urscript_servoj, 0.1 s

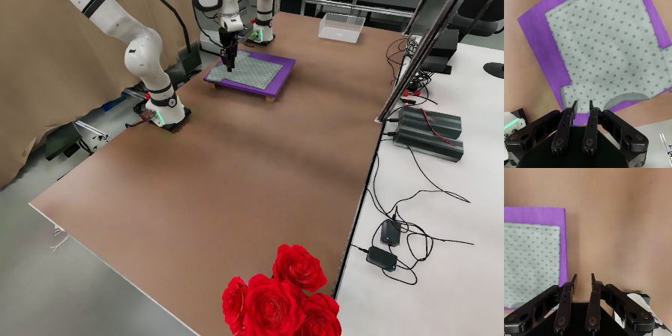R joints 32 -31 17 -156 10 124 33, 225 -269 235, -1 -1 -100, 12 -99 1, 36. L joints 33 11 -125 -142 23 129 -85, 24 91 176, 14 7 -99, -35 -93 -12, 32. Camera 816 -1091 779, -30 50 -81, 87 49 -2
servoj([0.5652, -0.5329, 0.2906, -2.7151, 0.1765, 2.1637, 0.5800]) # right
rq_move(153) # right
servoj([0.5802, 0.1870, -2.1742, -2.4728, 0.3936, 2.2458, -1.4906]) # left
rq_move(165) # left

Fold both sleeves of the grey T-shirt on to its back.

servoj([0.6602, -0.5693, 0.3764, -2.8067, 0.2652, 2.2309, 0.6683]) # right
rq_move(154) # right
servoj([0.6473, 0.3275, -2.1887, -2.5879, 0.4930, 2.2760, -1.5875]) # left
rq_move(164) # left
